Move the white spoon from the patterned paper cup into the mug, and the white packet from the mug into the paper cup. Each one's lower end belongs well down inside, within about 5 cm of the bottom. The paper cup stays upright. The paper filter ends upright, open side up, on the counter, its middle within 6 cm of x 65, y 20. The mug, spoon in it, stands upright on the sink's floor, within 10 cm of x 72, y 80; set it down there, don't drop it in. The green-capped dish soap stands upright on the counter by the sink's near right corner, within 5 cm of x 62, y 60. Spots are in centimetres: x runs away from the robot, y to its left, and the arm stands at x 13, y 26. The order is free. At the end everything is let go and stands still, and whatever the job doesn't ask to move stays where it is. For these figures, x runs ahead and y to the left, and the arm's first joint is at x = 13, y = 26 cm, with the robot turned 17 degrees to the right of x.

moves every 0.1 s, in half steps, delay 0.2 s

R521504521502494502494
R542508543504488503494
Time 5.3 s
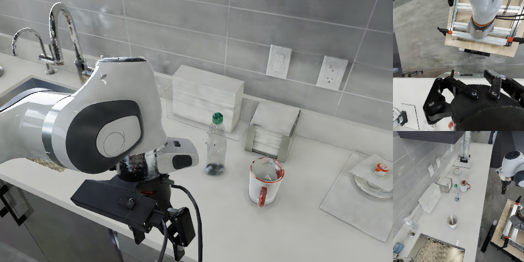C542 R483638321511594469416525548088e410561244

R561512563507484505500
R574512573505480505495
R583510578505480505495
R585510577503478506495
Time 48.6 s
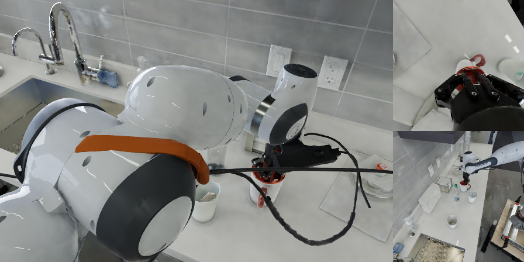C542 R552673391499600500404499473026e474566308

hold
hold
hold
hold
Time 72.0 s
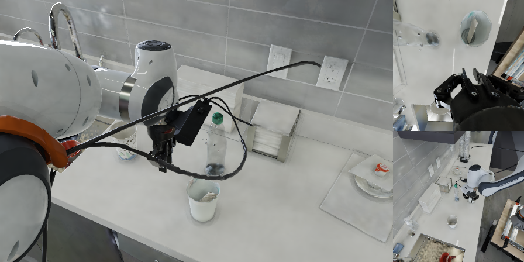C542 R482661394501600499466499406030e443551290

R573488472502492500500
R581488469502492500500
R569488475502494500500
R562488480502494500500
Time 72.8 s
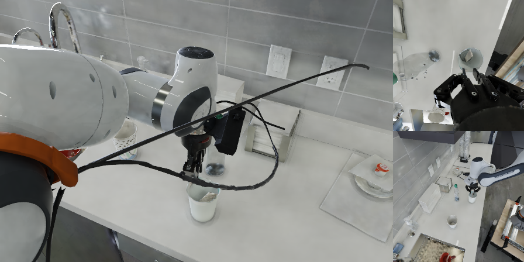C542 R501660385500600499473500404030e445551288

R532488498
R531488502
R531490504502496500500
R531492504
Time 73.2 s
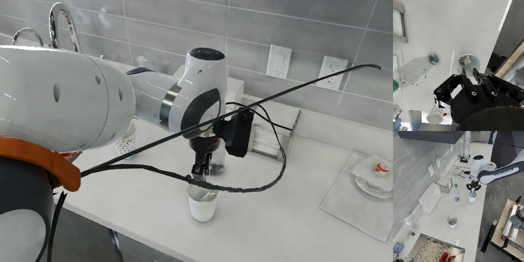C542 R505659383500600499475499403030e446551288

R531494502
R525494505
R519494508
R516494512
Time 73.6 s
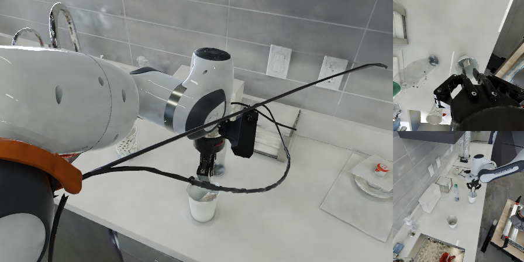C542 R507659382500600499476499403030e446551287

R514494512
R514494512
R511498511
R509500509
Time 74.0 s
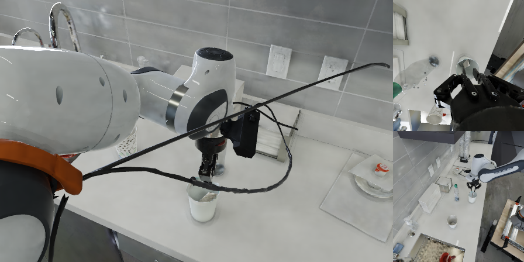C542 R508658382500600500476500403030e446551288

R507504505
R503504504
hold
hold
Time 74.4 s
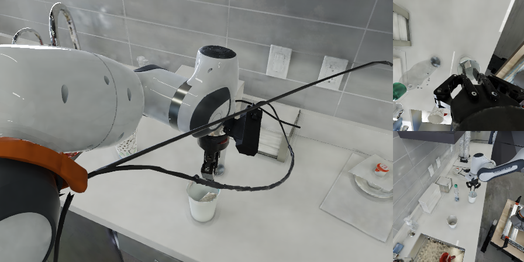C542 R509658383500600500476500403030e447551288

hold
hold
hold
hold
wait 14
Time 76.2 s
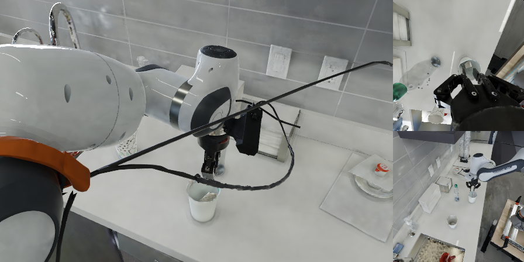C542 R509658383500600500476500403030e447551288

R497506490500508500500
R494510485500516500500
R489512481500526498500
R489514479500532498500
R492516485502526498500
R497518492502516498500
R500538500504510497500
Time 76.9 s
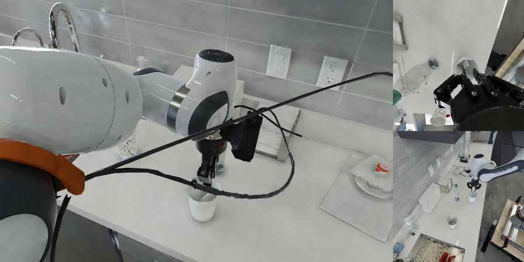C542 R508660380499600498466498406030e446551288

R505552505504508497500
R505560507504506497500
R508560511504506497500
R508552513504506497500
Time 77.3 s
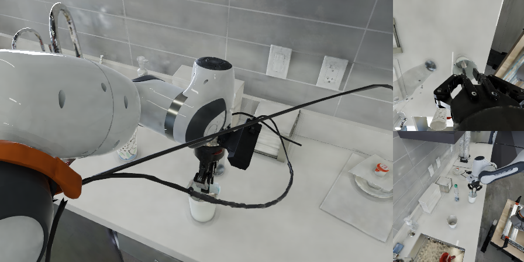C542 R507664378499600498464498407030e446551288

R508546515504506497500
R508538515504506497500
R508534515503504496500
R510532515503504496500
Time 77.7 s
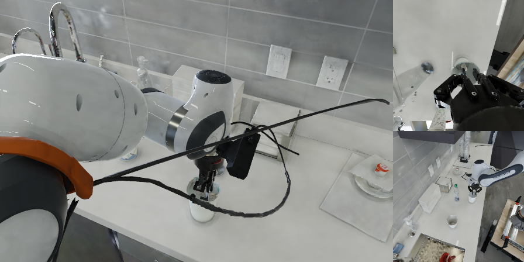C542 R506670378498600498464498407030e448552289

R508530515504504497500
R508528515504506497500
R508528515504506497500
R508524515504506497470
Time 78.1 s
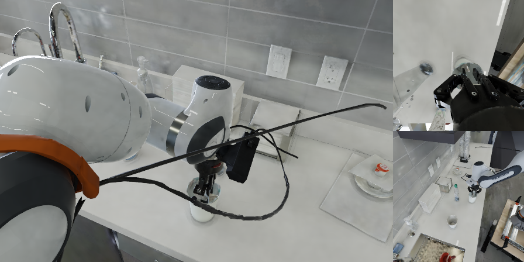C542 R507673378499600498464498407030e449552290

R508520515504504497470
R508516515504504497473
R508512515503504496482
R508512513503504496491
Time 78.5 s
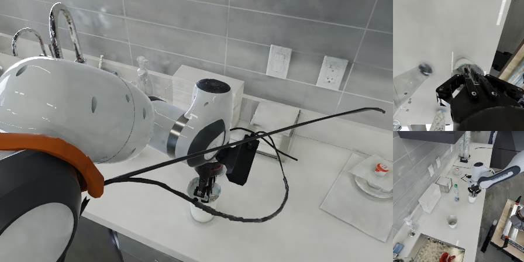C542 R507674378498600498464498407009e450552291

R508512513504504497492
R506512511504504497493
R505508507502504500493
R503508506
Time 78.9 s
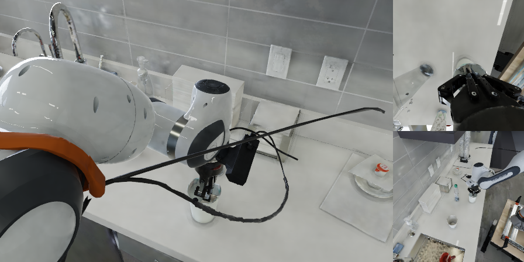C542 R507675379500600499463499407007e450552291

R503508504
R503508504
R503508504
R502508502
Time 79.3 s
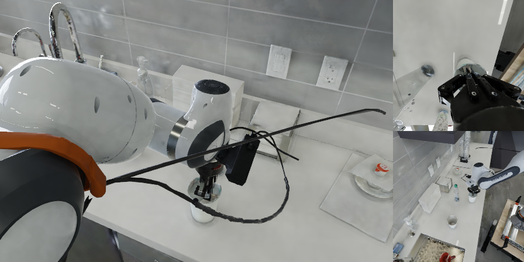C542 R507675380500600500462500408007e450552291

R500508502
R500508502
R500508502
R500508502
R500508502
R500508502
R500508502
R500468502
R500430502
R500392502
R497360496
R493342493
R490340489
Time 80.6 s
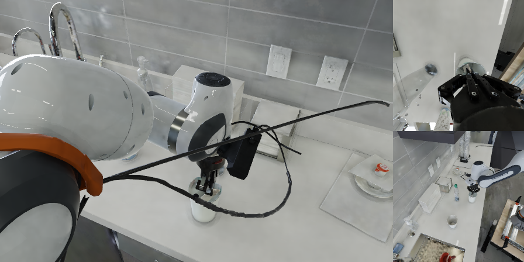C542 R509667382501600500462501408007e448552289

R483344492
R475352495
R454390516499504506493
R434428535499508504493
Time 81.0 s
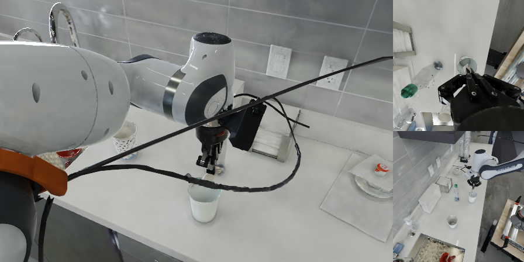C542 R509646382503600500461501408007e443550285

R416458550497512504493
R426476538495510505493
R431484541495512505493
R435486543492512503493
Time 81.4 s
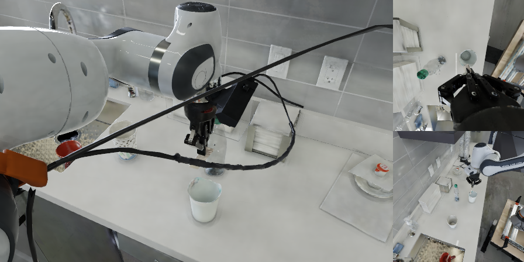C542 R500638388504600500457502410007e441550284

R432488551492514503493
R445488542492510503493
R443488544492510501493
R442486546492512501493
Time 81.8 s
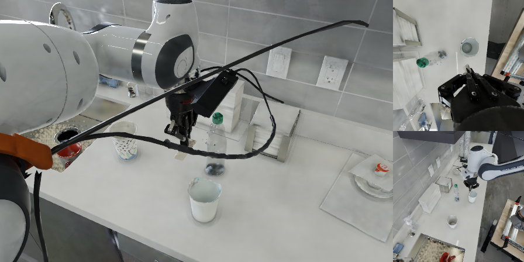C542 R490638396504600499451502413007e442551287

R434486551492514501493
R445486542492510501493
R445486544492510501493
R444486546492512499493
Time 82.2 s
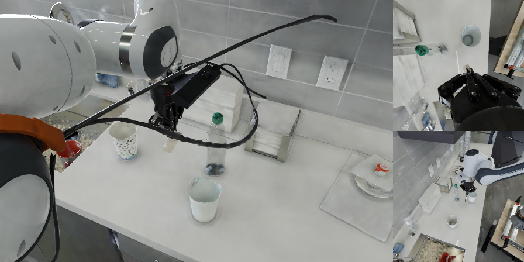C542 R481639404505600498446501416006e443552291

R436486553492514499493
R447486541492512499493
R445486544492512499493
R444486546492512499493
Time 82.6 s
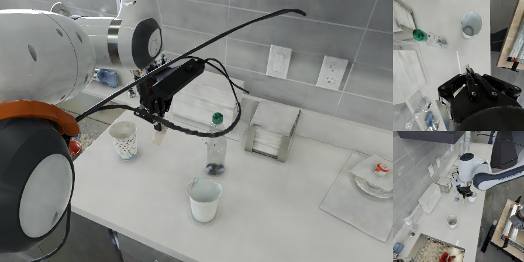C542 R472639412506600497441502419006e445553297

R436486553490514499493
R447486543492510499493
R446488546492512499493
R446488550492512499493
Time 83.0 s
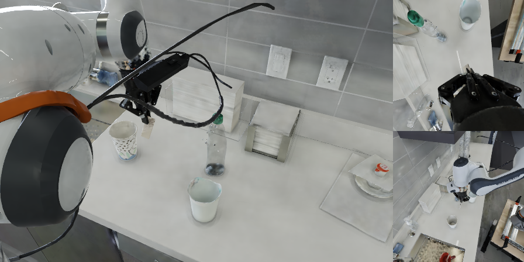C542 R463640419508600496436502423006e447556303

R442486552492514499493
R451486543492512499493
R457486538492510499493
R464486533492510499493
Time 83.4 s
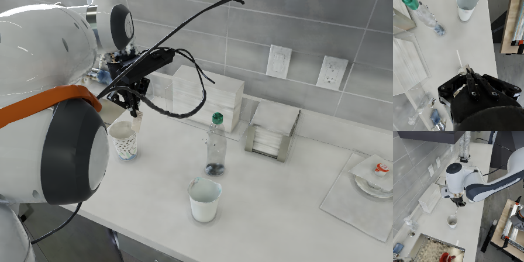C542 R454640427509599495432502427006e449559311

R469484528492508499493
R473484524492506499493
R478484517492506499493
R483484512492504499493
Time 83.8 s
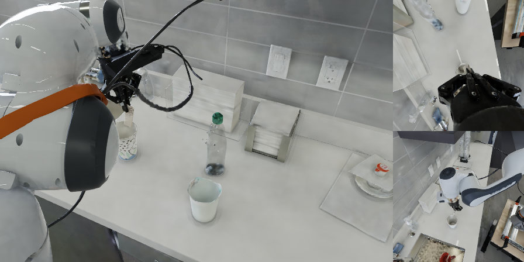C542 R449641432509599493429502430006e449563317

R487484508492504499493
R489482506492504499493
R489482506494504499493
R488482504494504499493
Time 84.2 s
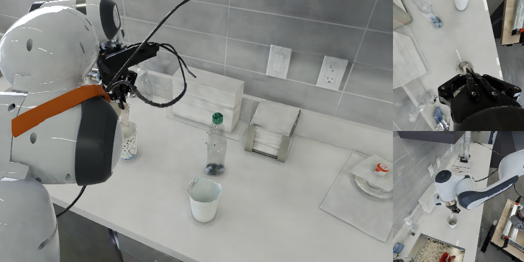C542 R446641436509599492427502431006e449566321

R492484499494502499493
R497484494494502499493
R501482492494500499493
R503482490494500499493
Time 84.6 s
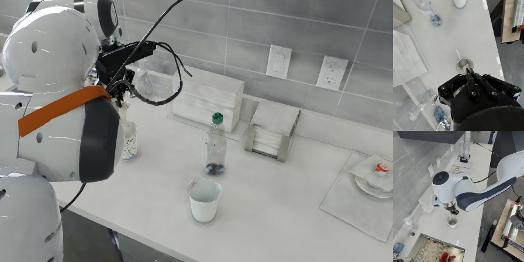C542 R444641438509599492426502432006e449568323

R504482487492500499493
R504482487492500499493
R503484490
R501490494
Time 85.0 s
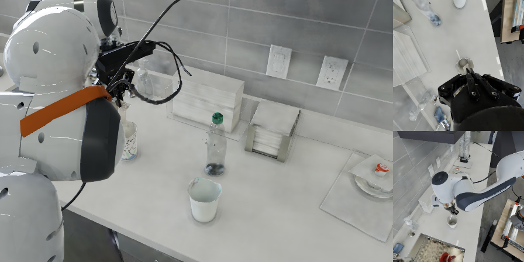C542 R444640437510599491426501433006e449568324

R501496496
hold
hold
hold
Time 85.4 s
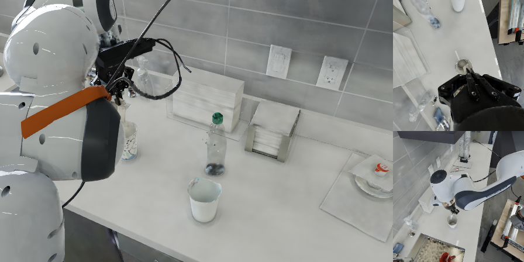C542 R444638436510599489426500433006e449568324

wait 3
R500530502
R501560504
R501574504
R501592508
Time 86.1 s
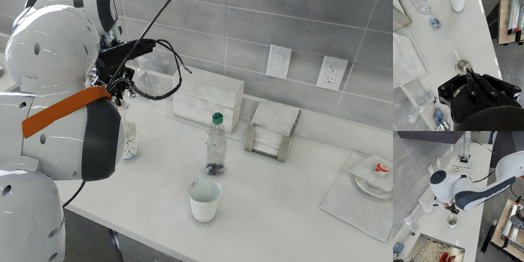C542 R444640436510599488426499433006e449569325

R501598508
R501588506
R499582504
R497574504506502499494
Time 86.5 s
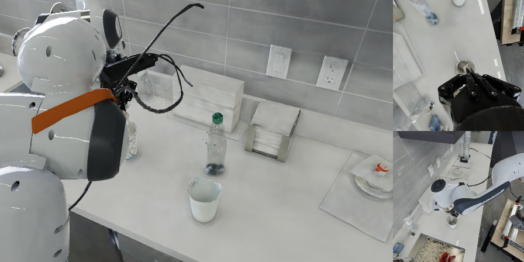C542 R445654437509599487427498432006e450571327

R497564504506504499494
R494556503506504499494
R496544503506504499494
R496536503506504499494
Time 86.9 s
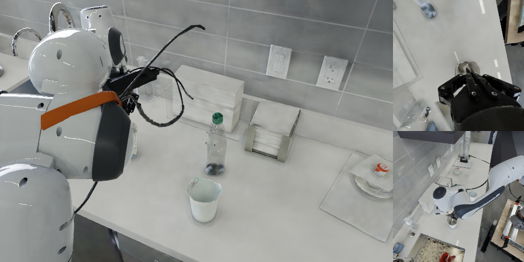C542 R444663437509599487428498431006e451573329

R496530503506506499494
R496528503506506499494
R496528501506506499494
R496524501506504499494
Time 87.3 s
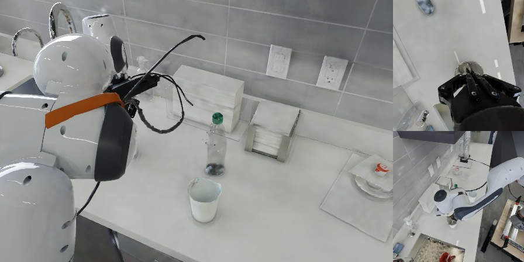C542 R444668438509599487428498431006e451574330

R498524500506504499494
R498522500506506499494
R498518502506506499520
R498514502506506499520
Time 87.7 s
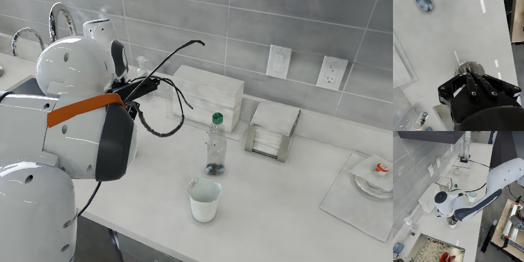C542 R444670437509599487428498431006e451574330

R496510503506506499519
R496508501504504499511
R496508501504504499500
R496508501504504499500
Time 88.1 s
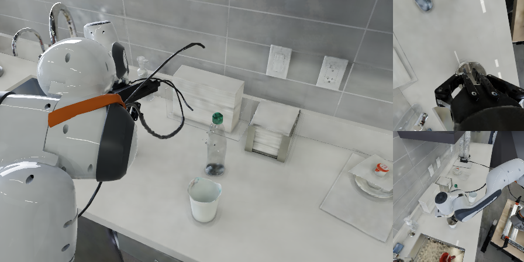C542 R444671438509599488428498431026e451574330

R498506500504504499500
hold
hold
R502496498
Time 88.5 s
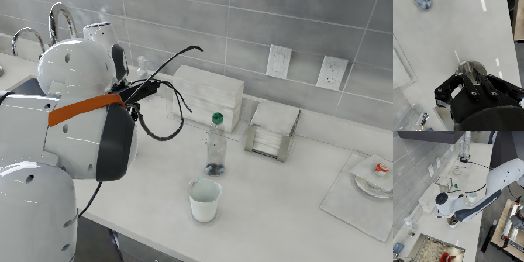C542 R444673438509599489427499432026e451574330

R501494496
R503494496
R503494496
R502496498
hold
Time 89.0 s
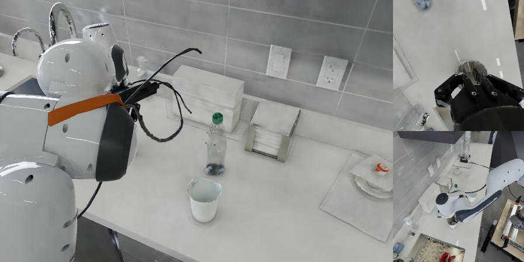C542 R444672438509599489426500432026e451574330

hold
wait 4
R500452500
R500402500
R513380492506508499500
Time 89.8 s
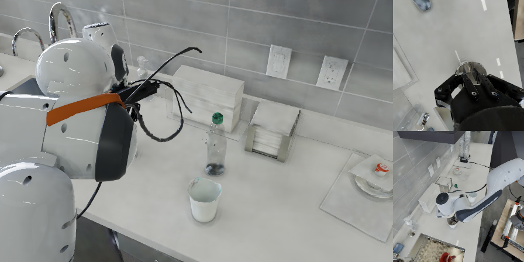C542 R444672438510599489426500432026e451573329

R526374480510514499500
R546406464516526498500
R562440447522534497500
R548474451516528500500
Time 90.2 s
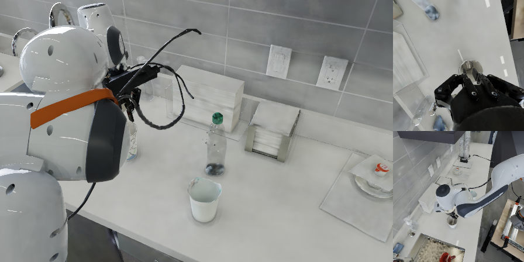C542 R448655438512599496423507436026e450568323

R551486447520530499500
R556488448526534501500
R541490458522528501500
R550482451524530501500
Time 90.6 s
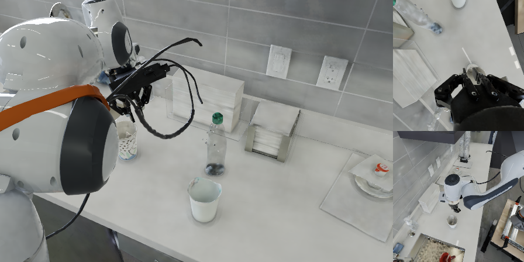C542 R458651433514599505415514450026e449560312

R554478450527534503500
R541480460523528503500
R549478457525530503500
R555476456529534504500
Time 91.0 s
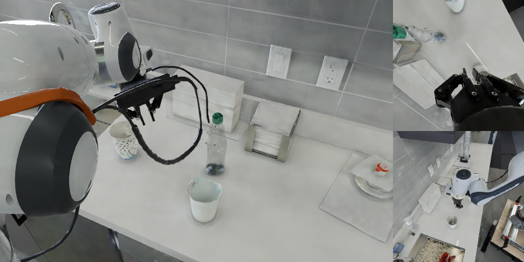C542 R467648428516598515408520466026e446555302

R540482466523526505500
R550480463527528504500
R556478464529532506500
R541482472525526507500
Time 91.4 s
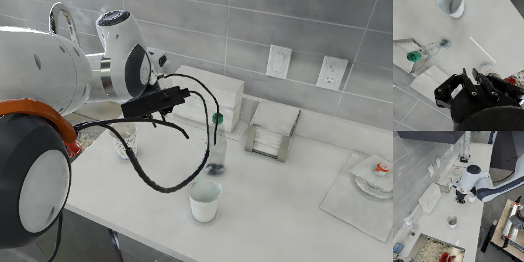C542 R476646423518595525404523481026e443552294

R551480471525528509514
R557478472530530510514
R544482482525524509511
R554482479527526508518
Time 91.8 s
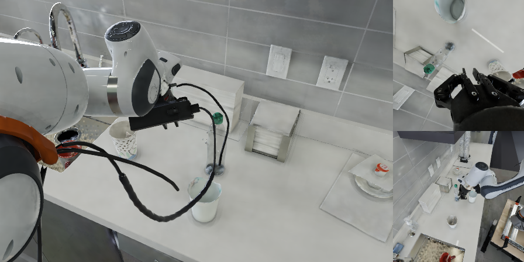C542 R485644419520592535402521499038e441551287

R560480482530530512516
R545482488524524511516
R551482487524524511526
R547484492524522511517
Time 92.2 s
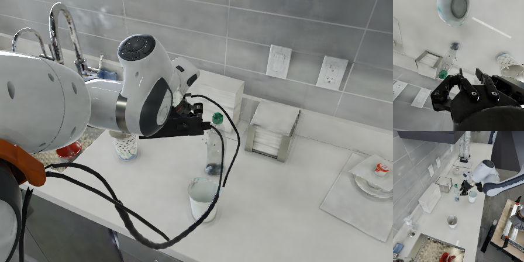C542 R495642415521587544402517515055e439550284

R548484494526520511516
R534488496517514508507
R526490499515508506515
R521488503513506506516
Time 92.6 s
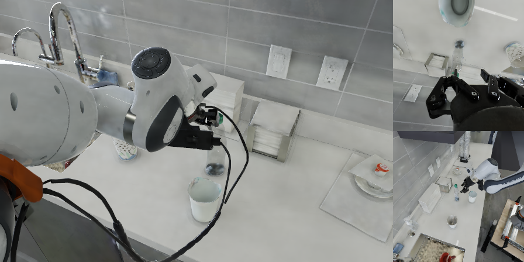C542 R503640413524582552405509528072e439550282

R519488504513504506516
R517490504511504505508
R513490506511502505500
R509492507509502505500
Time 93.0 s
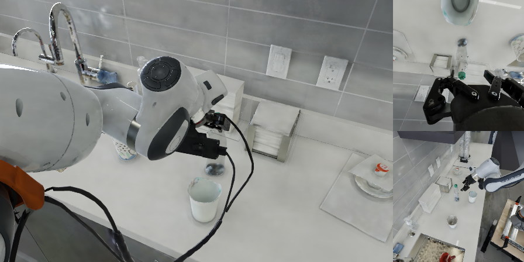C542 R507639411524580555406505534088e440550281

R507492509508500503500
R509492509508500503500
R505494509506498503500
R500494512
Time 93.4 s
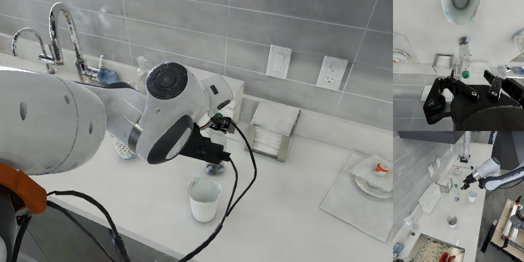C542 R510639410525578558408501538088e440550281

R496496513
R492496515
R492496515
R492496515
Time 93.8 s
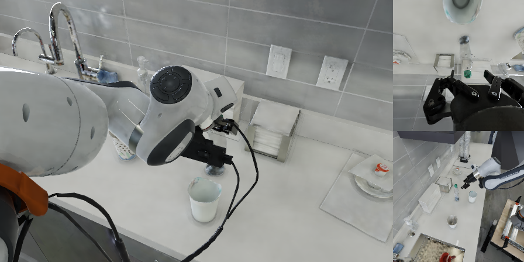C542 R511639410525577559408500539088e441550281

R494496515
R498496512
R501496510
R503498508
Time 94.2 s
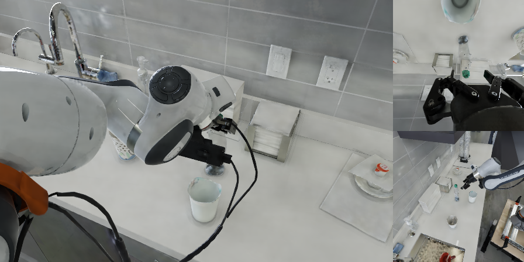C542 R510638411523577560407500537088e441550281

R503502506
R503504504
R501506504
R500504502
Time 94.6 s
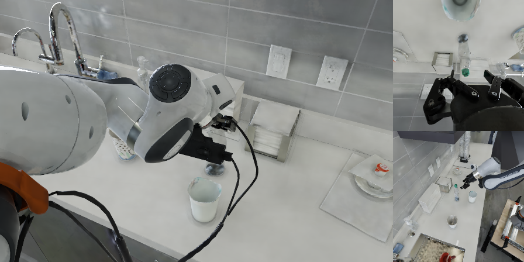C542 R510637411524576560407500537088e441550281

hold
hold
hold
hold
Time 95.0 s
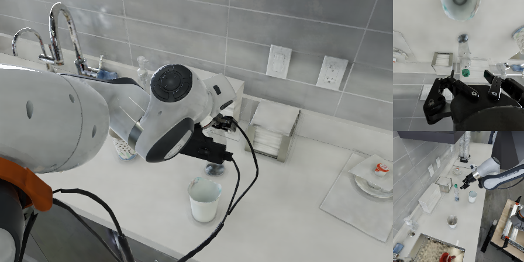C542 R510638412523577560407500537088e442550282

hold
R506522517
R515544534
R515544534
R522552545
R524550547
R524546547
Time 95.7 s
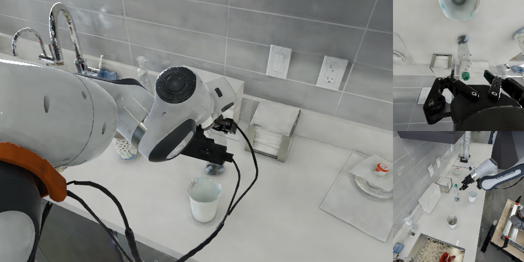C542 R511644415522578559407499536088e445551287

R521532538503502496500
R519526534503502496500
R518520530503502496500
R516518526503502496500
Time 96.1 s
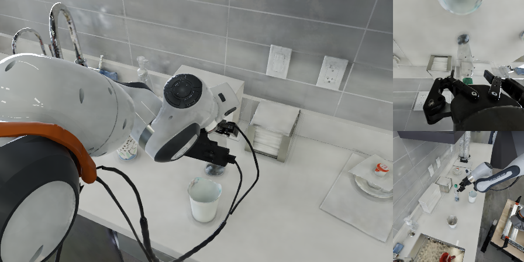C542 R513650420522578558407499536088e449553294

R515516524503502496500
R513514522503502496500
R513514520503500496500
R513512520503500496500
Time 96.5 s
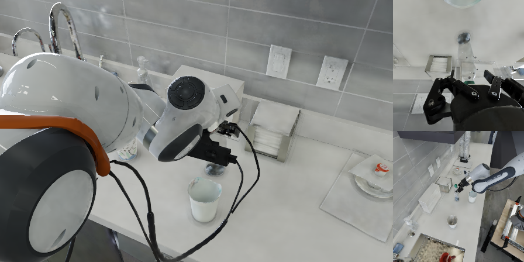C542 R514653423522578558407499537088e451554297

R511512519503502496500
R508508517505502495500
R508504513505502495500
R505502509503502496500
